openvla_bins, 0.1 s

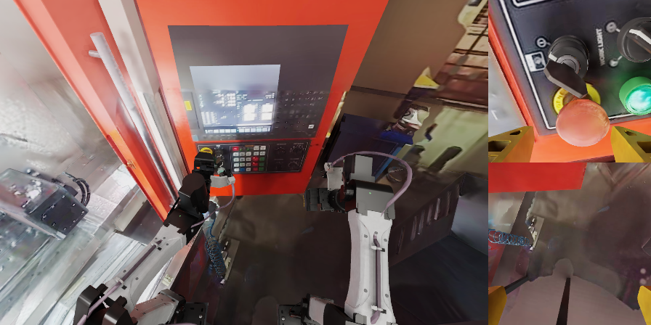R 257 120 652, 0 21 98, 100 -1 1, 94. L -134 -9 713, -2 -74 68, -19 67 72, 53. Camera 1936, -1 -66 -75

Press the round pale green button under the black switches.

128 128 128 128 128 128 255 130 138 130 130 137 120 146
